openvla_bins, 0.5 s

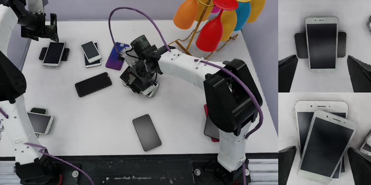R 5 -50 766, -39 16 91, 55 -75 37, 90. L -405 -240 770, 3 -8 100, 100 6 -3, 89. Camera 704, 1 -42 -91

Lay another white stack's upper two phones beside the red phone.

128 128 128 128 128 128 254 128 128 128 127 128 128 255
